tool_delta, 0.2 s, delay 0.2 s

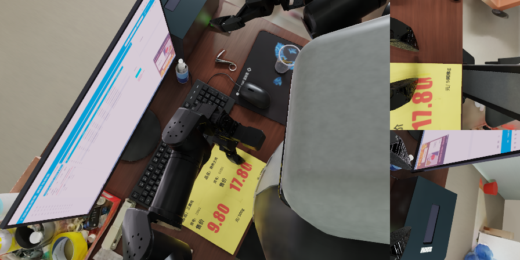R 44 636 455, -80 57 19, 23 0 97, 92. L 167 874 96, 52 80 -29, -49 0 -87, 46. Camera 889, 0 98 19, 100 0 0

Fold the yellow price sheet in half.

L500499501499499501454
